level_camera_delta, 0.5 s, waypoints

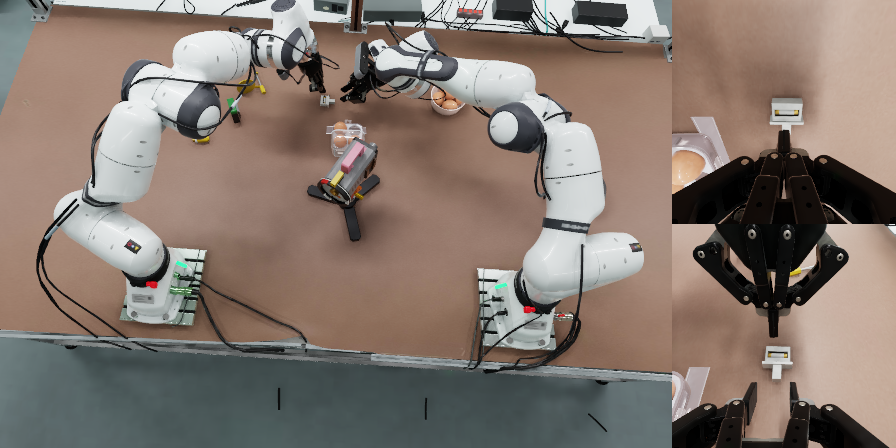R 43 1224 942, -69 72 5, 7 0 100, 36. L -33 1206 946, 27 96 -2, 7 1 100, 0. Camera 1276, 1 93 36, 100 -1 0

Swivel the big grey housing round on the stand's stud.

R483519501500500500501 L502501502500500500501
